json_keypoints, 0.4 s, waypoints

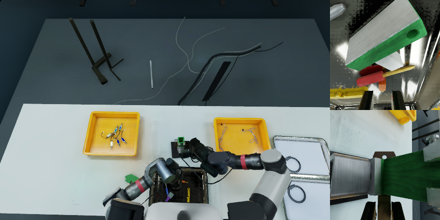R 396 -50 136, 58 54 -61, 70 6 72, 16. L 202 -11 35, -8 -39 -92, 98 -19 0, 19. Camera 30 56 1309, 45 3 -89, 3 -100 -2
{"right": {"points": [327.1, -115.0, 209.2, 383.9, -50.8, 123.4, 408.7, -48.5, 148.9]}, "left": {"points": [211.3, 35.9, 144.6, 221.5, -15.2, 34.7, 183.1, -7.6, 34.6]}}

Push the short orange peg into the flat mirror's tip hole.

{"right": {"points": [327.3, -115.2, 209.2, 389.6, -50.5, 128.9, 403.5, -49.2, 143.3]}, "left": {"points": [209.4, 29.2, 130.1, 210.2, -19.9, 20.1, 190.6, -15.9, 20.0]}}
